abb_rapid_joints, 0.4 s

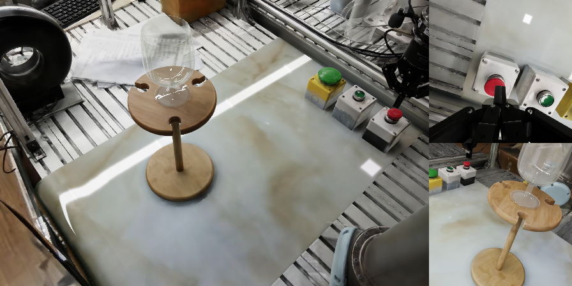R joints -59 -99 108 -95 -91 193, 299 -284 137, -1 3 -100, 94 33 0, 0. Camera 154 404 718, 44 -41 -80, -66 -75 2
MoveAbsJ [-59.1,-98.7,107.6,-94.7,-90.5,193.1], vmax, fine, tool0;
g_MoveTo 0.0;

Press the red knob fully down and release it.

MoveAbsJ [-59.8,-99.5,111.8,-100.2,-91.2,192.4], vmax, fine, tool0;
